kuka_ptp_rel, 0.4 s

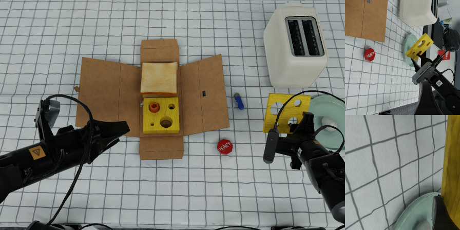R joints 3 61 -28 -18 22 -64, 272 -308 118, 65 -10 -75, 74 -9 66, 23. L joints -15 47 -59 -43 58 -33, 182 114 341, 49 -74 -46, 10 -48 87, 42. Camera -2 7 857, 39 1 -92, 1 -100 0

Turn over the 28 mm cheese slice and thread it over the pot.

R: PTP_REL {A1 14.99, A2 -2.38, A3 1.96, A4 2.85, A5 -17.45, A6 1.86}
R: GRIP(0.0)
L: PTP_REL {A1 -10.24, A2 2.39, A3 -5.02, A4 -13.82, A5 2.95, A6 -15.97}
L: GRIP(42.2)
